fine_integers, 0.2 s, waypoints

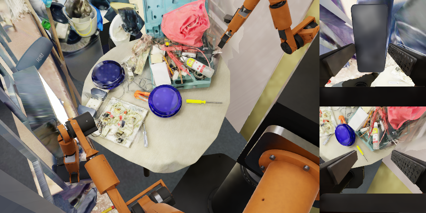R 372 -407 344, 24 0 -97, 0 -100 0, 73. L 554 344 165, 11 9 -99, 72 -70 1, 71. Camera 97 430 1202, 31 -42 -86, -81 -59 0
37243,-40689,34448,-31152,10,-3731,7260,55365,34365,16514,-28488,-12078,-2041,7062

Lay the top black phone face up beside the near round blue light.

37235,-40684,34444,-31141,-3,-3766,7260,55322,34389,16266,-28380,-12098,-1886,5195
